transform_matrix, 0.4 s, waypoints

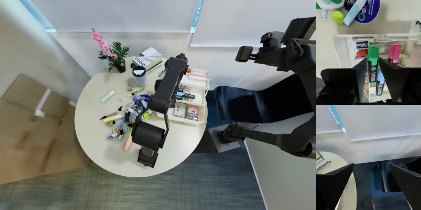R 328 -360 285, 71 -27 -64, -38 -93 -2, 86. L 285 40 133, 9 -4 -100, 89 -44 10, 27. Camera 12 182 652, 41 -10 -91, -23 -97 1
right matrix: 0.590 -0.376 0.714 0.328 -0.259 -0.926 -0.274 -0.360 0.765 -0.023 -0.644 0.285; gripper: 0.086
left matrix: 0.441 0.893 0.091 0.285 0.898 -0.439 -0.040 0.040 0.004 0.099 -0.995 0.133; gripper: 0.027

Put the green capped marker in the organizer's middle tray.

right matrix: 0.590 -0.376 0.714 0.328 -0.258 -0.926 -0.274 -0.360 0.765 -0.023 -0.644 0.285
left matrix: 0.442 0.893 0.085 0.284 0.897 -0.440 -0.040 0.040 0.002 0.094 -0.996 0.149; gripper: 0.029
